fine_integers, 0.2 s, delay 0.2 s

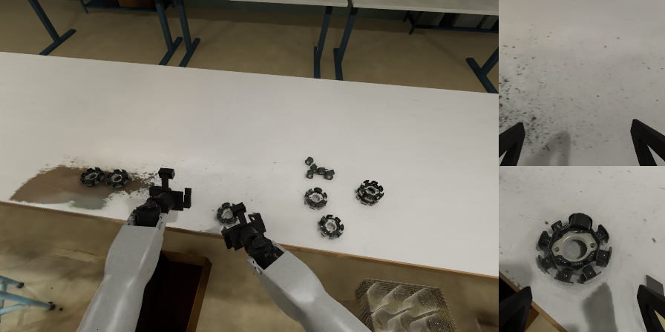R 506 103 50, 69 36 -62, 46 -89 0, 89. L 611 318 91, 79 -8 -61, -10 -99 0, 89. Base. Head 0 53. Camera 158 58 836, 60 1 -80, 1 -100 -1
50571,10311,4963,-25791,-6286,-12430,8903,61150,31839,9128,27724,-1396,13628,8893,0,0,0,0,9169

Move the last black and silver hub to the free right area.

50677,10312,4932,-25790,-6299,-12430,8957,61177,32078,9108,27709,-1366,13614,8999,0,1,0,0,9176
